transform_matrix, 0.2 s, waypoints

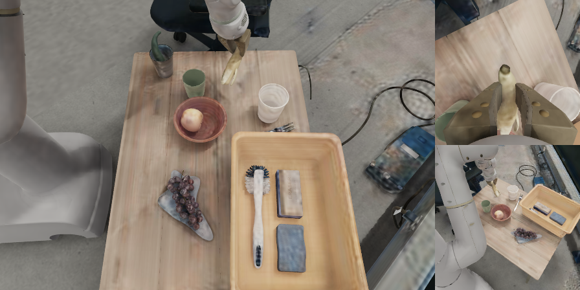R 656 217 156, 27 11 -96, 84 -50 18, 27. Camera 549 -411 784, 3 45 -89, 100 -6 1
matrix: 0.462 0.843 0.274 0.656 0.856 -0.505 0.109 0.217 0.230 0.185 -0.955 0.156; gripper: 0.027

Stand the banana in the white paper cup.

matrix: 0.506 0.718 0.479 0.680 0.729 -0.652 0.208 0.185 0.461 0.244 -0.853 0.184; gripper: 0.000
